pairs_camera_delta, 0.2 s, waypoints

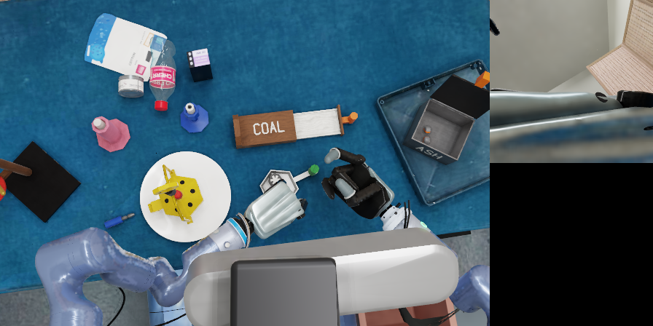R 165 17 853, -60 -33 -72, -28 -76 58, 38, tips -34 80 132, -33 140 133, -28 83 92, -42 84 79, -72 97 92. L 80 104 1033, 23 16 96, 87 -48 -12, 29, tips 17 81 124, 14 132 126, 15 85 84, 29 85 71, 58 99 87. Camera 1121, 0 -16 -99

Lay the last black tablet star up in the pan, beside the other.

R: rotation rx=+0.0 ry=-0.1 rz=+0.0 grip=+7 thumb thumb_x=+0 thumb_y=+0 thumb_z=+0 index index_x=+0 index_y=+0 index_z=+0 little little_x=+0 little_y=+0 little_z=+0 | L: position x=+4 y=-12 z=+20 rotation rx=-0.1 ry=-5.2 rz=+1.5 grip=-29 thumb thumb_x=+0 thumb_y=+0 thumb_z=+0 index index_x=+0 index_y=+0 index_z=+0 little little_x=+0 little_y=+0 little_z=+0
